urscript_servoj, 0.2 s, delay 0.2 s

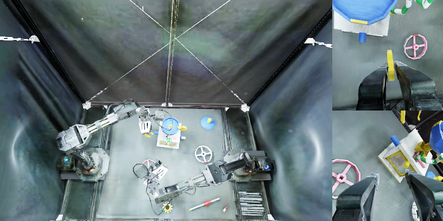R joints 20 47 -48 -56 102 52, -16 74 193, 84 10 -54, 47 -64 61, 39. L joints 32 0 -1 -17 81 26, 152 107 246, -17 -28 -95, -98 -7 19, 8. Camera -230 48 1236, 46 -3 -89, 0 -100 3
servoj([0.3507, 0.8229, -0.8415, -0.9803, 1.7722, 0.8991]) # right
rq_move(96) # right
servoj([0.5541, 0.0044, -0.0201, -0.3030, 1.4139, 0.4605]) # left
rq_move(223) # left

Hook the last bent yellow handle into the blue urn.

servoj([0.4773, 0.5995, -0.5179, -0.9536, 1.6517, 0.9544]) # right
rq_move(91) # right
servoj([0.6050, -0.0036, -0.0714, -0.2252, 1.3916, 0.6069]) # left
rq_move(255) # left
